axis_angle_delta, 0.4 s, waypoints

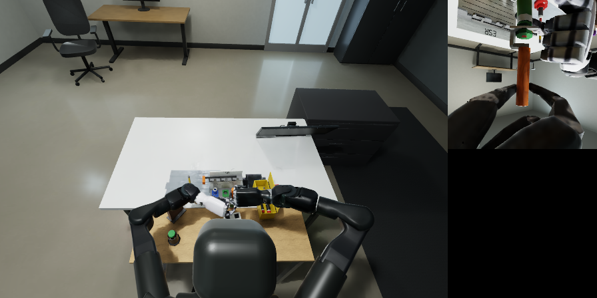R 420 -9 339, 72 55 -42, -62 78 -3, 15, tips 5 102 174, 6 138 191, -8 97 125, -27 96 127, -46 98 126. L 419 -13 230, 43 -75 -51, -86 -51 2, 35, tips 37 95 157, 40 153 167, 38 104 106, 57 107 99, 74 111 95. Camera -47 37 1144, 66 0 -75, 3 -100 3

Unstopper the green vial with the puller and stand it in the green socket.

right position: 0.0 -0.1 -0.2; rotation: -0.23 -0.05 0.97 0.3; gripper: 0.0; thumb: 0.0 -0.1 0.0; index: 0.0 -0.1 0.0
left position: 0.0 0.0 0.1; rotation: 0.91 0.32 0.26 0.3; gripper: 0.6; thumb: 0.0 0.5 -0.1; index: 0.0 -0.8 -0.2
